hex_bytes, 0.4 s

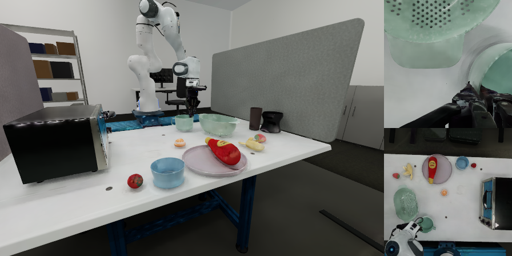R -4 249 1132, -5 100 -4, -78 -6 -62, 4. Camera 325, 0 27 96, 100 0 0

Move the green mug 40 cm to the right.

7FA8226AF7FB7F8800FFF
